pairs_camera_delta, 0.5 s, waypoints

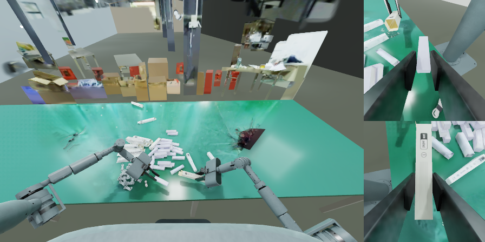R 106 371 779, -59 52 62, 21 -64 74, 28. L -169 366 766, 75 65 11, -42 60 -68, 23. Base. Camera 880, -1 -76 -65

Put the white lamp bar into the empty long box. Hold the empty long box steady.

R: position x=+0 y=+0 z=+0 rotation rx=-0.1 ry=+0.1 rz=+0.1 grip=-2 | L: position x=+46 y=-66 z=+17 rotation rx=+0.4 ry=-11.6 rz=-6.6 grip=-2 | base forward=+0 left=+0 turn_left=+0.0
